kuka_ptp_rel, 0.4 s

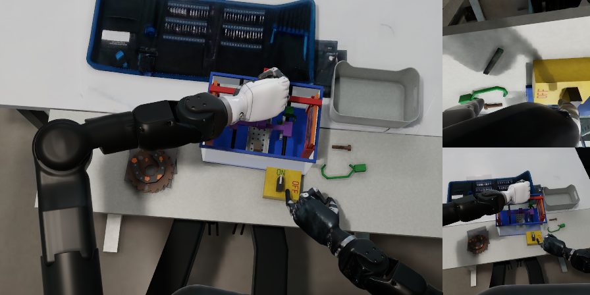R joints -35 -54 62 -28 -90 -4 19, 384 -146 64, 57 -2 -82, 2 100 0, 86, tips -34 68 169, -35 167 176, -33 94 115, -52 95 112, -70 99 108. L joints -91 35 -87 5 54 -6 -12, 558 3 234, 70 4 -71, 6 -100 0, 43, tips 3 84 165, 5 148 178, 14 99 111, 32 102 111, 50 107 111. Camera 145 10 1279, 25 5 -97, 20 -98 0

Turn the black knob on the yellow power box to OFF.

R: PTP_REL {A1 -0.11, A2 1.62, A3 0.46, A4 -0.19, A5 -0.62, A6 0.00, A7 1.60}
L: GRIP(39.4)
